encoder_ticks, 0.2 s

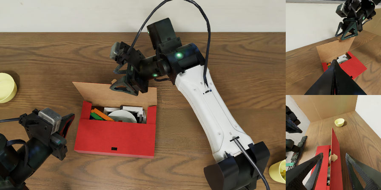R joints 24 128 129 -60 -53 -41, 426 80 243, -5 85 -52, 97 -8 -21, 55. L joints 6 50 42 -16 36 14, 306 188 264, 80 -49 -35, -51 -86 2, 0. Camera 151 3 818, 37 0 -93, 1 -100 0
2318,3510,3516,1365,1449,1576,55,2113,2622,2526,1868,2457,2202,0

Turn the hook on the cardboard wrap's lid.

2320,3516,3504,1370,1441,1584,56,2119,2610,2548,1871,2468,2206,0
